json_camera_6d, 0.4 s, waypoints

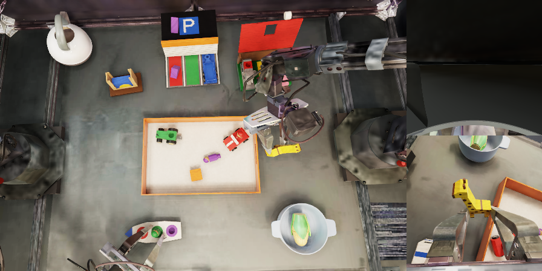R 183 29 652, 19 82 54, -91 36 -22, 36. L -122 247 656, 60 -68 42, -79 -60 15, 31. Camera 725, -2 -22 -98
{"right": {"position": [0.183, 0.029, 0.652], "rotation": [0.375, 0.446, -0.812, -0.908, 0.355, -0.224], "gripper": 0.036}, "left": {"position": [-0.122, 0.247, 0.656], "rotation": [-0.149, 0.421, 0.895, -0.790, -0.595, 0.148], "gripper": 0.031}}

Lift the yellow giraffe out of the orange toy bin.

{"right": {"position": [0.215, 0.032, 0.676], "rotation": [0.202, 0.355, -0.913, -0.958, 0.266, -0.109], "gripper": 0.026}, "left": {"position": [-0.122, 0.247, 0.656], "rotation": [-0.148, 0.422, 0.895, -0.790, -0.595, 0.150], "gripper": 0.031}}
